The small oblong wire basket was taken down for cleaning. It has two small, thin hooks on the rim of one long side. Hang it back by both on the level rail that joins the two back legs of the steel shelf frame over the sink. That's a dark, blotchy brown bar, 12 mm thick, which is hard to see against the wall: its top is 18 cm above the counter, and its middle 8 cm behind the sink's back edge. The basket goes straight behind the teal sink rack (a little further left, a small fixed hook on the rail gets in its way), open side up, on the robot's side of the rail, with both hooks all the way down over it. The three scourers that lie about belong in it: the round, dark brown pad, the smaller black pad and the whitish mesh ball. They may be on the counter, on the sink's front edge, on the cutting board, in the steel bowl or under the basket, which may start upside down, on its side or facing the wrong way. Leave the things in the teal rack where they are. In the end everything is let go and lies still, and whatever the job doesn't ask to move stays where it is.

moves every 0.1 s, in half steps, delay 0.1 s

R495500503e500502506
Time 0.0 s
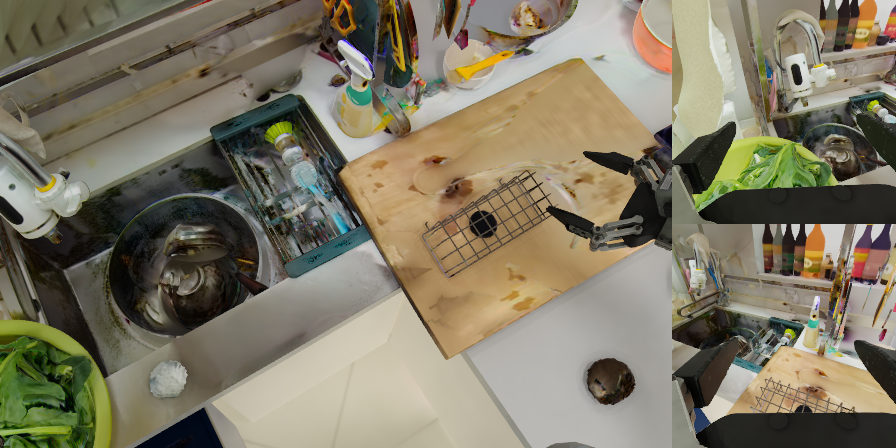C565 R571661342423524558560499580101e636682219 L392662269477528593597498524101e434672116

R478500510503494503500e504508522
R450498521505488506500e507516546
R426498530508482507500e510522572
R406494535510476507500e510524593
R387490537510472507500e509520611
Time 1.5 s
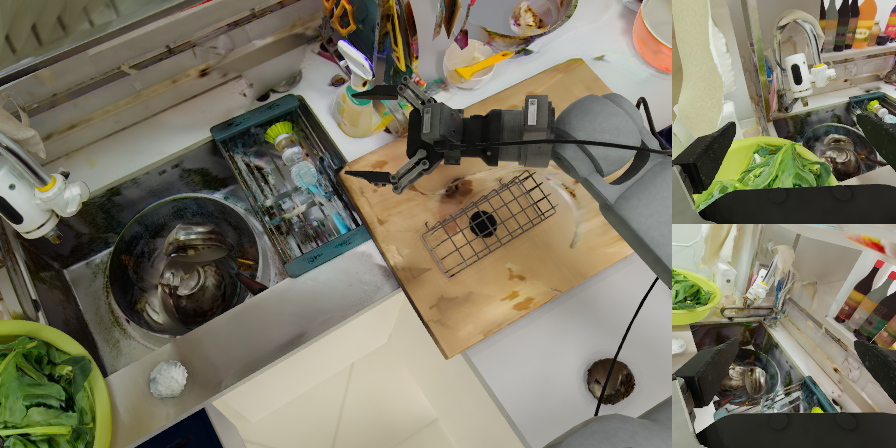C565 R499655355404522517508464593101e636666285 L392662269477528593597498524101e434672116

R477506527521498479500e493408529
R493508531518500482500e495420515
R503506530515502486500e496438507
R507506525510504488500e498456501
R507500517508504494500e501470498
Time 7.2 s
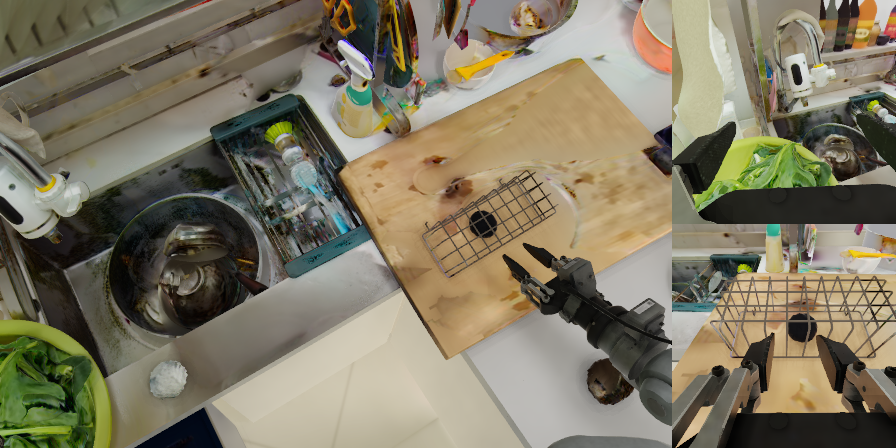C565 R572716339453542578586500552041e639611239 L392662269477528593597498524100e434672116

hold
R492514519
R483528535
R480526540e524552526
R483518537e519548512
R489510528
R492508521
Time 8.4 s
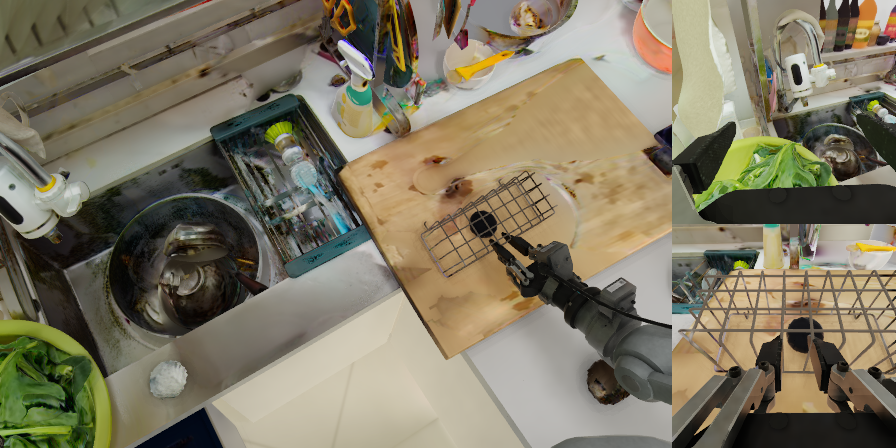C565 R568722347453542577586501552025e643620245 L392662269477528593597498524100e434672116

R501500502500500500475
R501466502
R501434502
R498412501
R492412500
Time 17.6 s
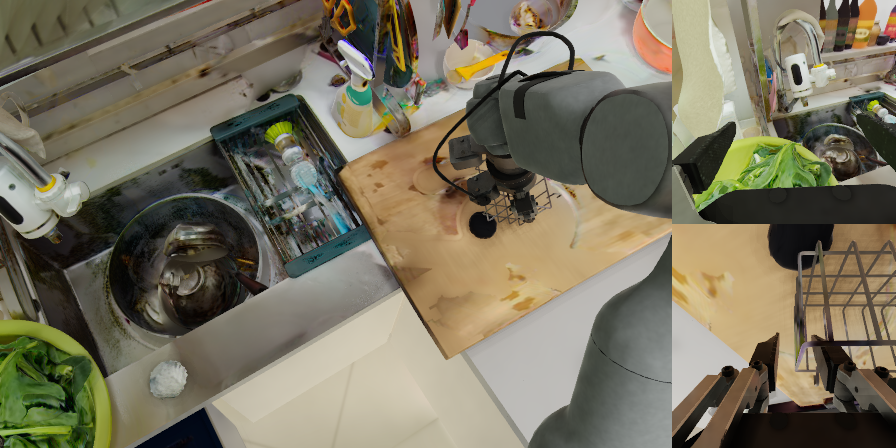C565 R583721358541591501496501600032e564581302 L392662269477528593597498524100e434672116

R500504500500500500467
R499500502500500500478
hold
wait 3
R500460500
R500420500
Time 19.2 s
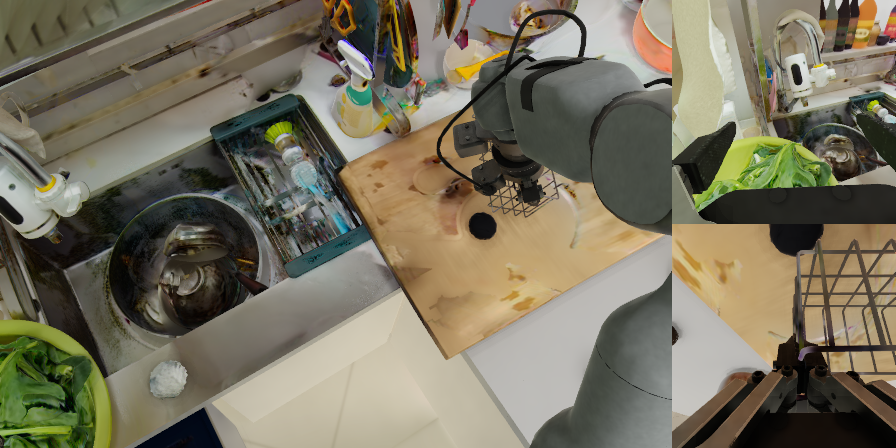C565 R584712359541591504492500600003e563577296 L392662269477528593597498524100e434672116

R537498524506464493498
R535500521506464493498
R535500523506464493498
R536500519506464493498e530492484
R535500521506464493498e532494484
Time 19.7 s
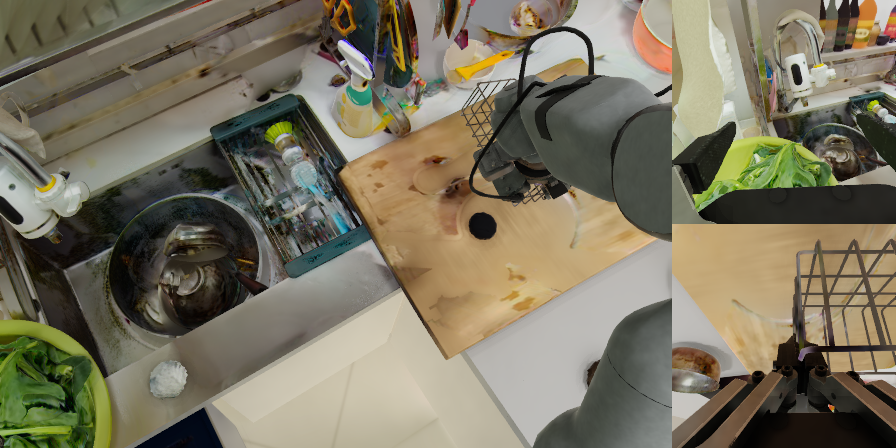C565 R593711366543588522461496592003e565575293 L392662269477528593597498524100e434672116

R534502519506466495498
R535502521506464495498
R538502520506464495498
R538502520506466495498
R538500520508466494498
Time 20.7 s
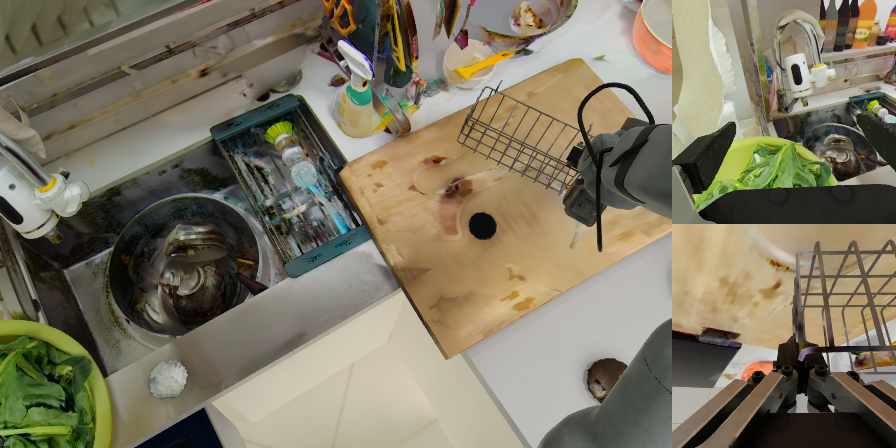C565 R609711380524579557411494546003e577575290 L392662269477528593597498524100e434672116

R543496530508466494498
R544496528508466494498
R545494530509466492498
R546498528509466492498
R545498530509466492498
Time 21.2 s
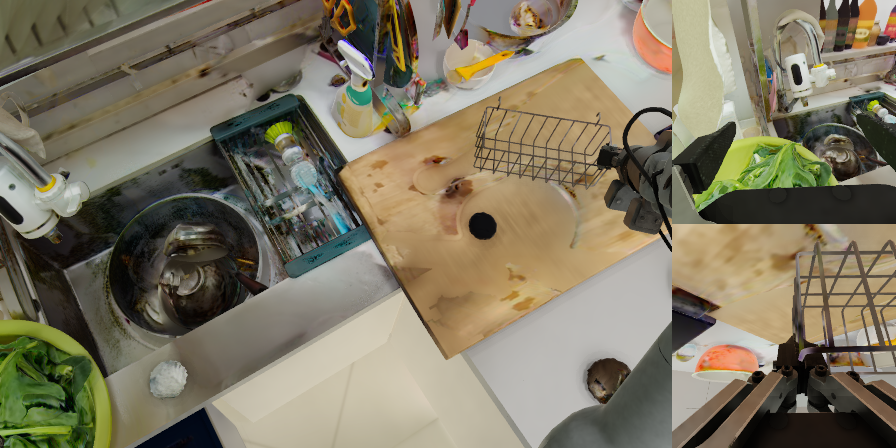C565 R617711386507574567401497514003e584579293 L392662269477528593597498524100e434672116

R535526521506478495498
R525554516505490497498
R508556507
R501536504
R500518508
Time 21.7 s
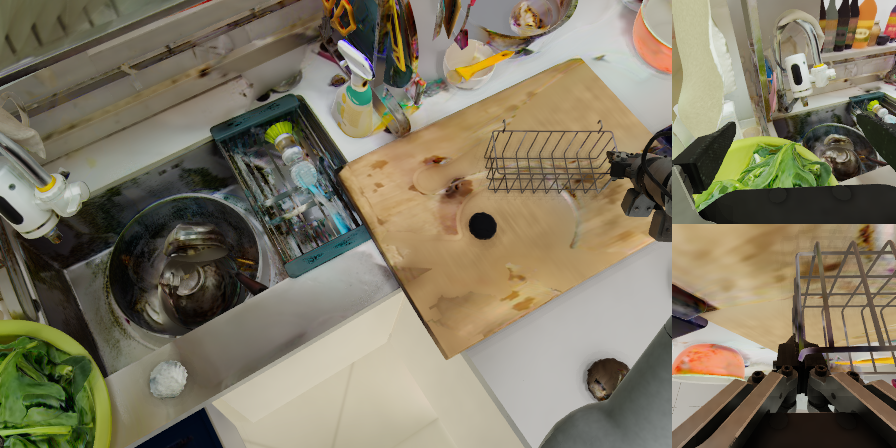C565 R623720389500572570400500500003e592588300 L392662269477528593597498524100e434672116

R500508506500498500530
R499502502500498500530
R499498504502498501523
R499500502500500500507
hold
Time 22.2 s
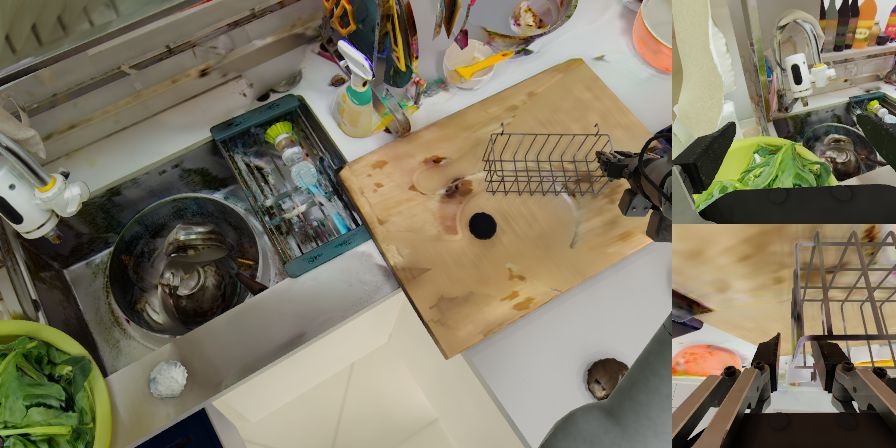C565 R623722390499571570400500498031e593589301 L392662269477528593597498524100e434672116

hold
hold
R501470490
R501444477
R500426473
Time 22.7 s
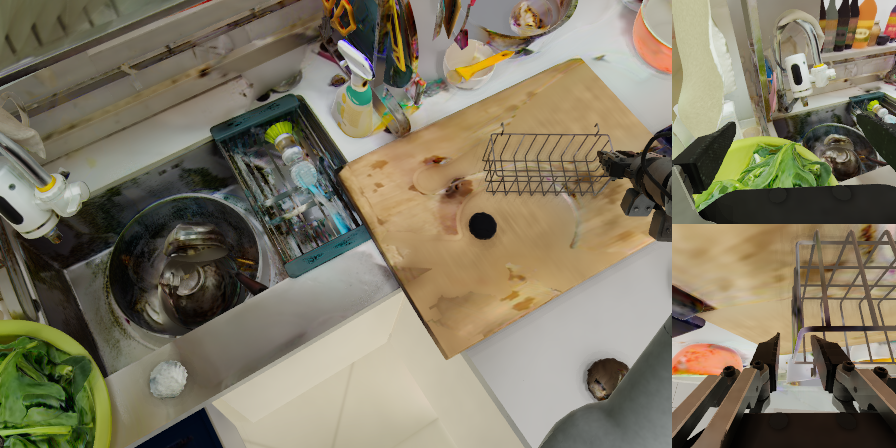C565 R623716388499571570400500498031e590586298 L392662269477528593597498524100e434672116

R501430469
R501420477500500500540
R501412484500500500540
R500444492500500500540
R501482496500500500539
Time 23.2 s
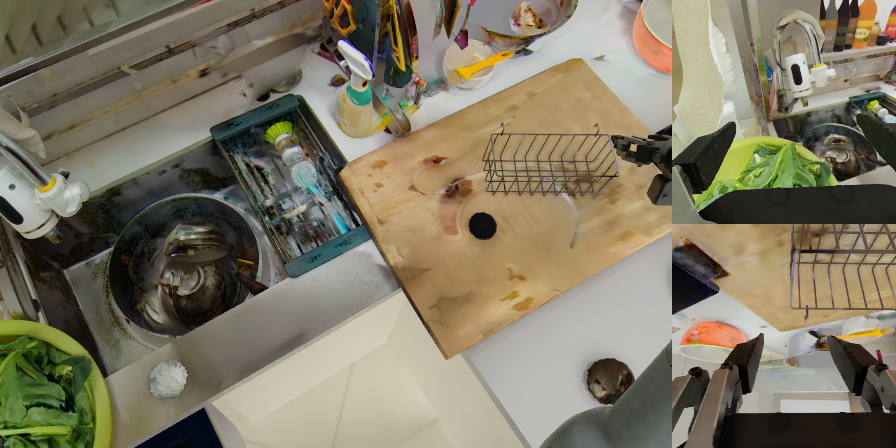C565 R623697385499571571400500498071e583576288 L392662269477528593597498524100e434672116

R500506494500500500528
R500504494500500500516
R500506494
R499504496
R499504496
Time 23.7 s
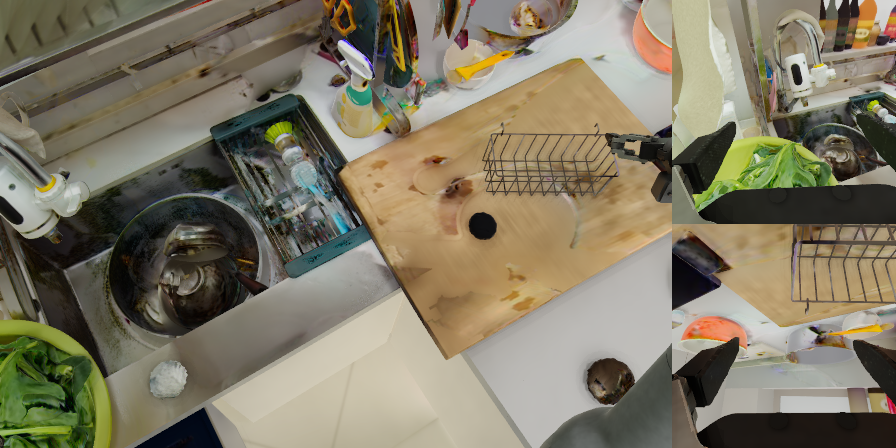C565 R623698384499571571400500498099e583575287 L392662269477528593597498524100e434672116

hold
hold
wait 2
R509506490498508501500e499498498
R531520459490524505500e496496493
R552542411482544511500e493492488
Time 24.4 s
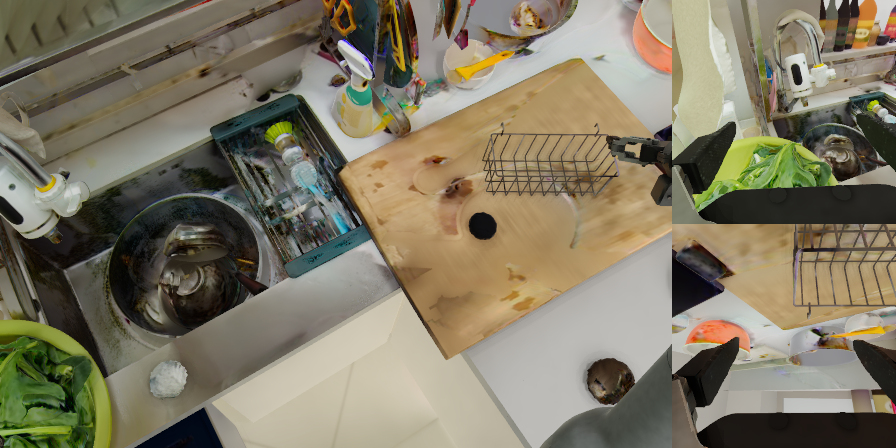C565 R625699382501572569400499503099e583574286 L392662269477528593597498524100e434672116

R561560360472562517500e491486481
R549578308464576523500e488484476
R520580272458580527500e487482473
R478578251455580532500e488482471
R438566254456574537500e488484471
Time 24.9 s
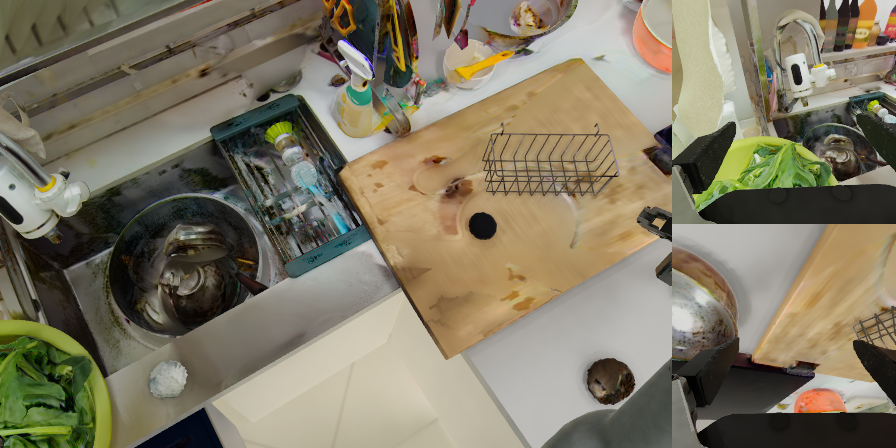C565 R635717338520591537422492562099e581571282 L392662269477528593597498524100e434672116

R404548277459566538500e489486474
R394530316464554535500e490488476
R404514369474540530500e491490481
R437504425484524518500e495494488
R474498469494508507500e496496493
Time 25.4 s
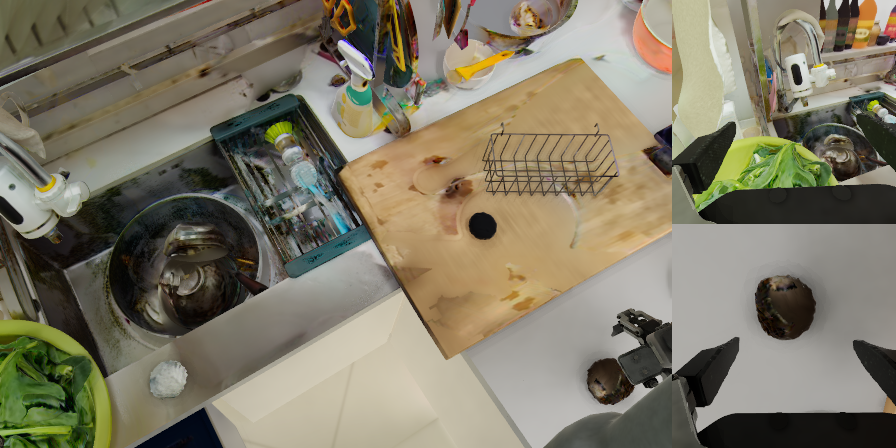C565 R613726291499600500464500593099e579569276 L392662269477528593597498524100e434672116

R495498496
hold
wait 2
R503528503
R505558504
R500546500
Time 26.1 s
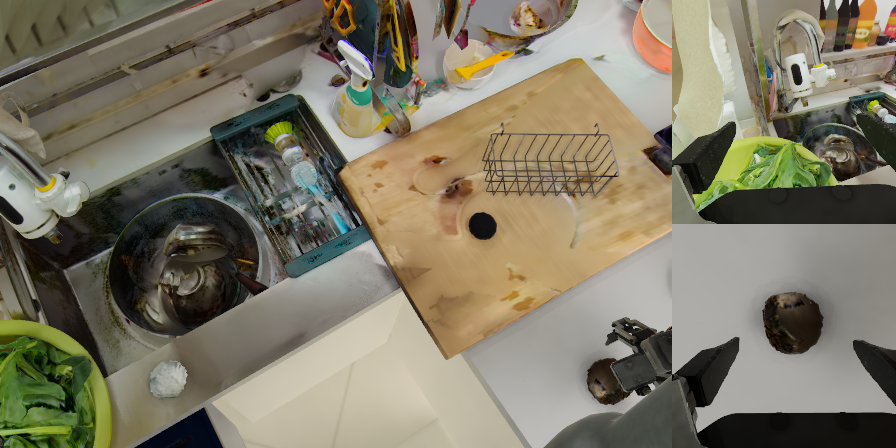C565 R612730290499600500465500594099e581570277 L392662269477528593597498524100e434672116

R501534502
R505540506
R500538500
R500524500
R503510503501500498460
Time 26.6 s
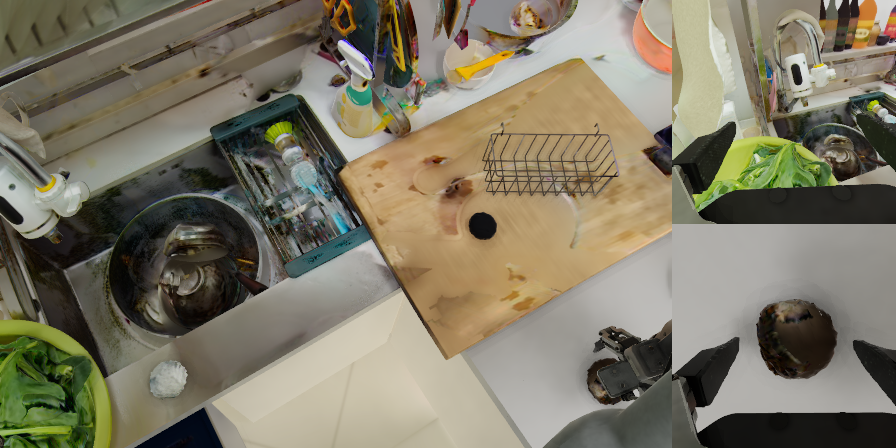C565 R612739290499600499465500594099e590576284 L392662269477528593597498524100e434672116

R503504503500500500460
R501502502500500500460
R501502502500500500460
R501500502500500500460
R501500502500500500460
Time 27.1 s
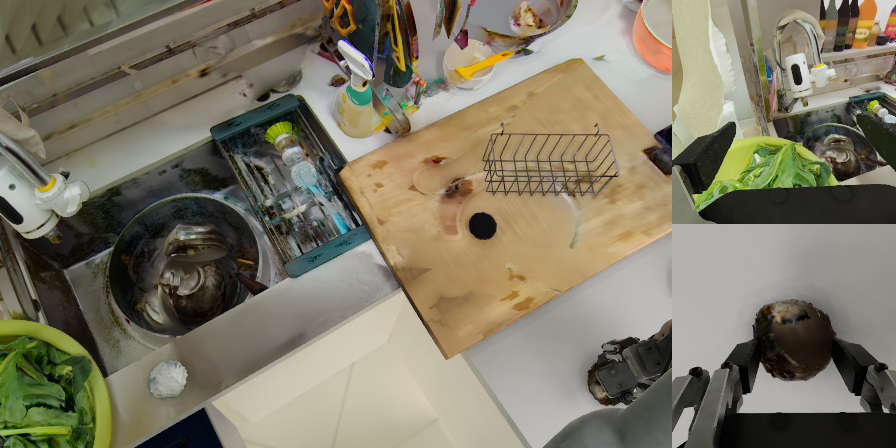C565 R612740290499600499465500594060e591577285 L392662269477528593597498524100e434672116

R501500502500500500460
hold
R500474500
R500446500
R504430501
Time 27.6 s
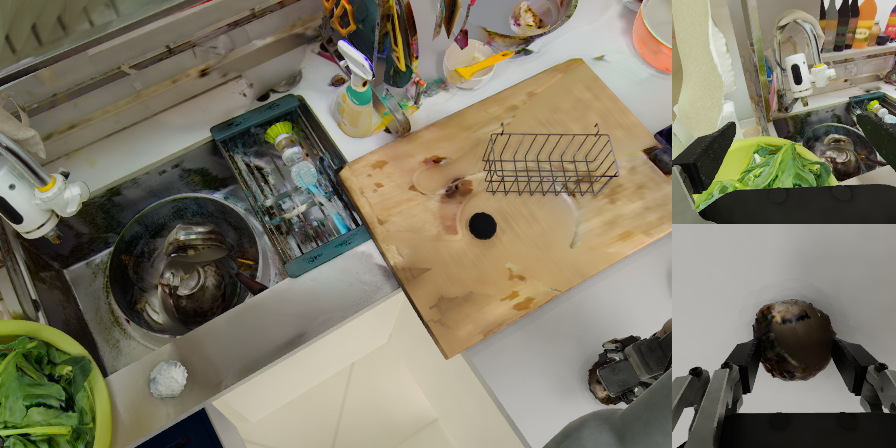C565 R612735291498600499465500594060e588574283 L392662269477528593597498524100e434672116

R501430498
R501458498
R502486501
hold
hold
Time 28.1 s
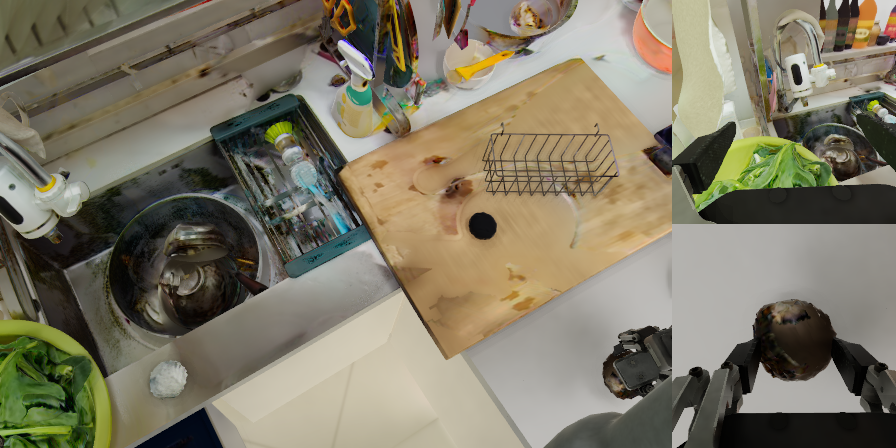C565 R613726291499600500465500594060e579569276 L392662269477528593597498524100e434672116

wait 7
R498494529501516502490
R495486557505530506490
R505488554504520501490
R507488554504520501490e507500498
R501486565503530505490e514502496
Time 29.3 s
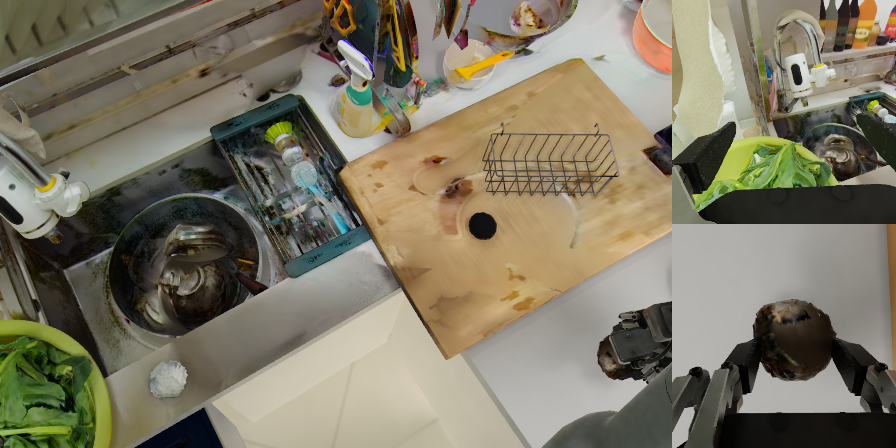C565 R611725298496600501481498598060e577569279 L392662269477528593597498524100e434672116

R502488557505520504490
R502488555503520503490
R498486564503530505490
R505490554504520501490e524502490
R505490552504520501490e532502483
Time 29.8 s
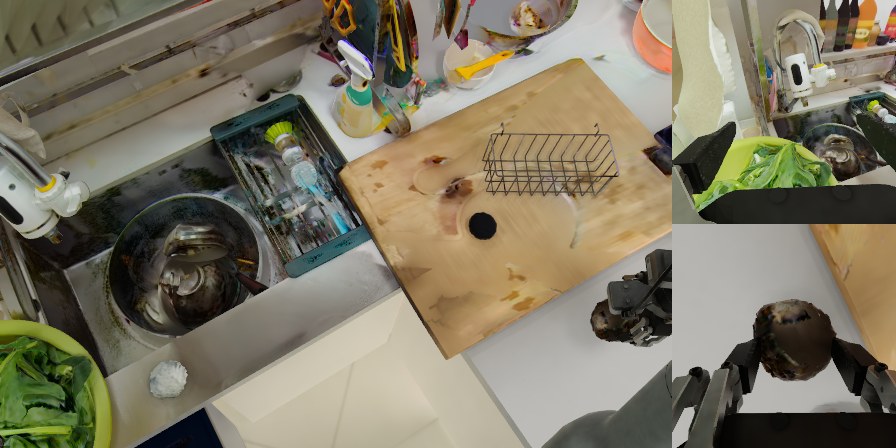C565 R611721312492600505506495600060e578570280 L392662269477528593597498524100e434672116

R494486567504530507490
R500488556503520503490
R504488556504520501490
R500486563503530505490
R503488553503522503490
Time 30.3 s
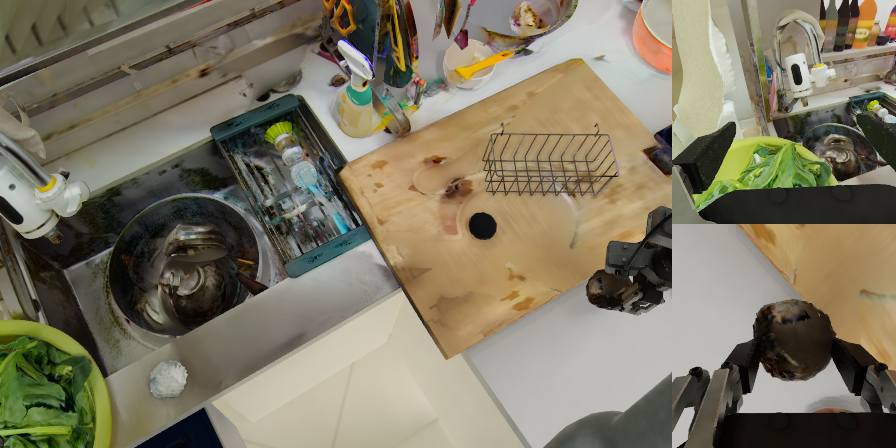C565 R610718326489599510532494595060e583571279 L392662269477528593597498524100e434672116

R503490553503522503490
R498488564503530505490
R501490552503520503490
R501488552503520503490
R498488562503532505490
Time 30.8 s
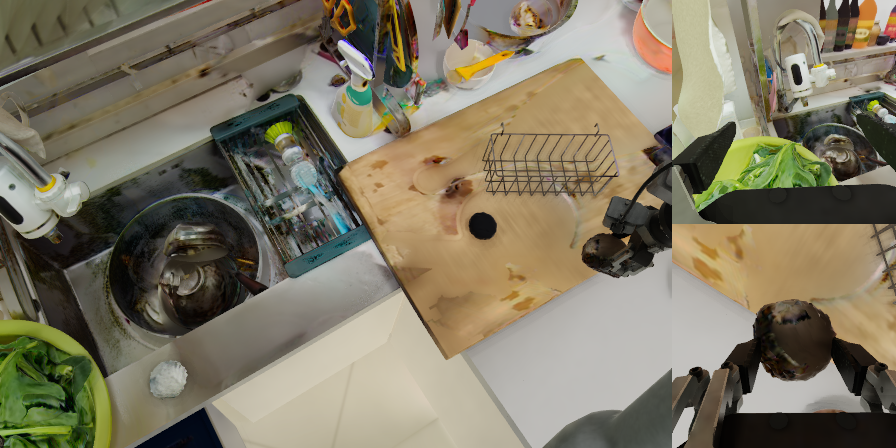C565 R609716337488598515549493587060e584572281 L392662269477528593597498524100e434672116

R501488552503522503490
R501488552503520503490
R499488565503530505490
R499490552503522503490
R499488552503522503490
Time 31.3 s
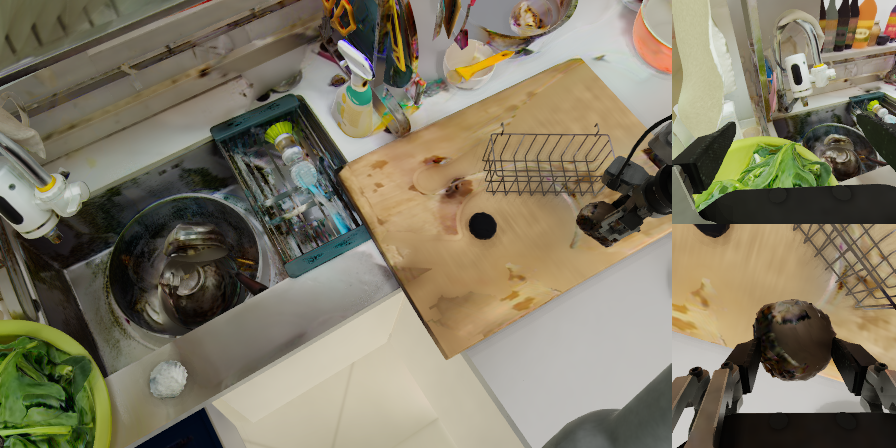C565 R609712352488597520570494571060e585574284 L392662269477528593597498524100e434672116

R498486562503532505490
R499488552503522503490
R501490552503520503490
R499488565503530505490
R499490552503522503490
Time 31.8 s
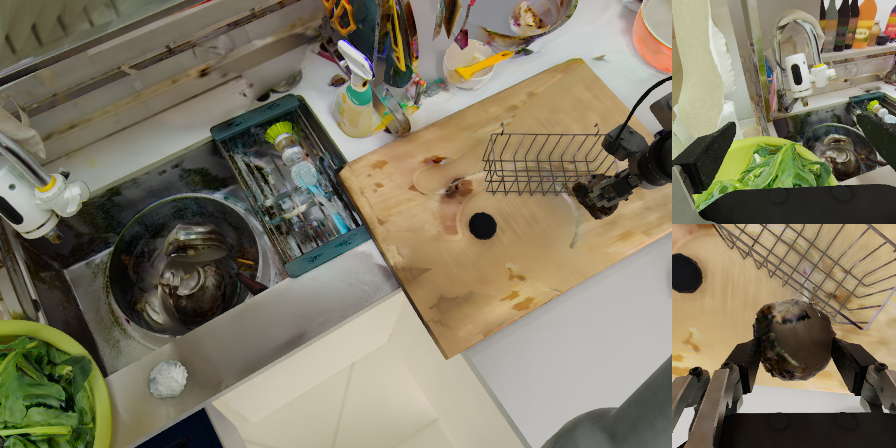C565 R608709365489596525586497551060e586576287 L392662269477528593597498524100e434672116

R499488552504522501490
R498488562503532505490
R497488551503520503490e507510512
R501502552503522503490
R498512564503532505490
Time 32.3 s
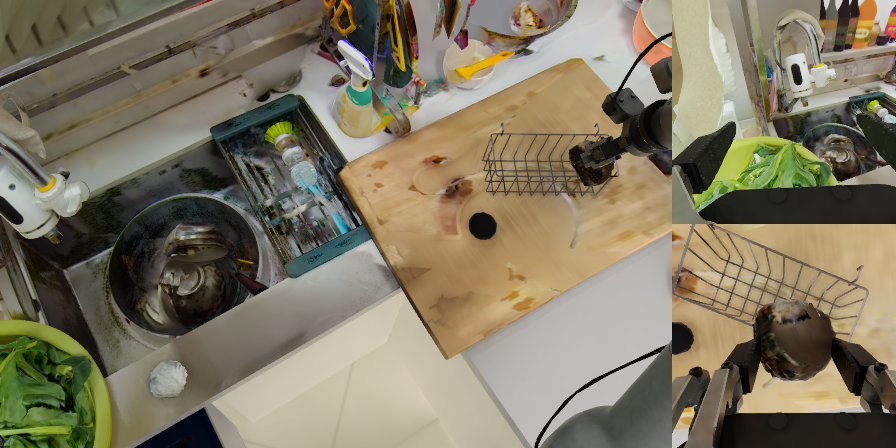C565 R607707378492595530595498530060e586578291 L392662269477528593597498524100e434672116

R498510549501520502490
R499532525502506501490
R503560511500504500490
R499568504e506532537
R497568503
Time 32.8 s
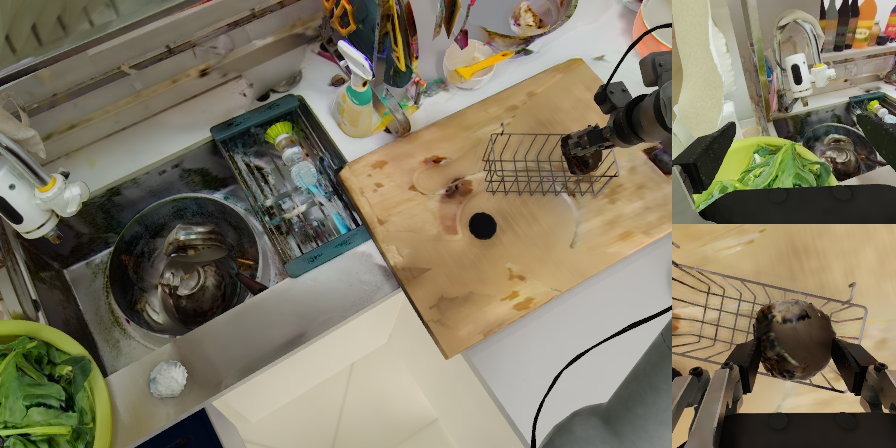C565 R607717384493595531598500520060e588584298 L392662269477528593597498524100e434672116

R501570504
R501568498
R500546500
R499526504
R501512504502502501514
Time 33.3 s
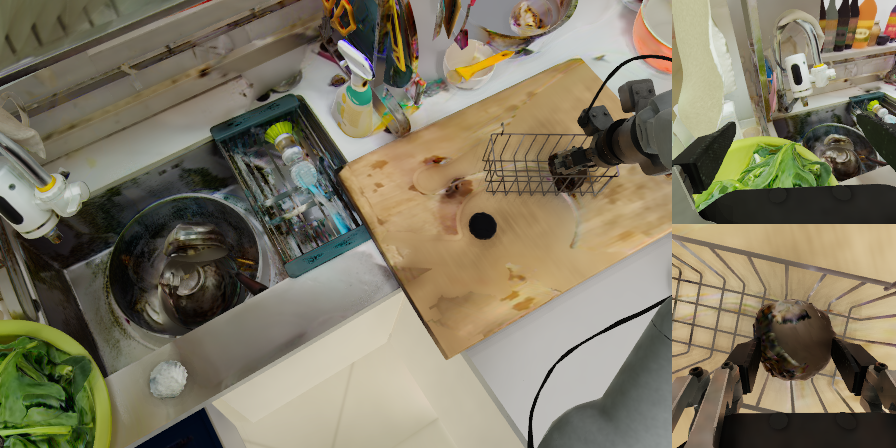C565 R607730385494595531598500521060e590590304 L392662269477528593597498524100e434672116

R501506502502502501513
R500502500500500500511
hold
hold
hold
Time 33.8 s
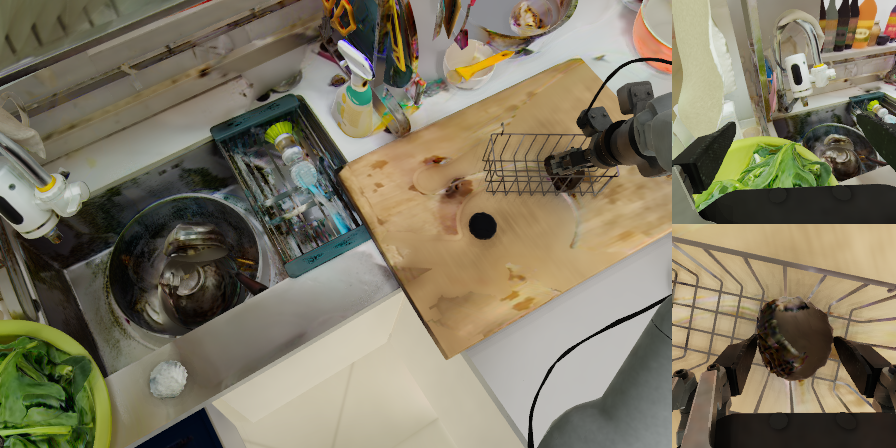C565 R607730385494595532598500520071e590590303 L392662269477528593597498524100e434672116

hold
R500470500
R500440500
R503420505
R501420502
R502422501500500500527
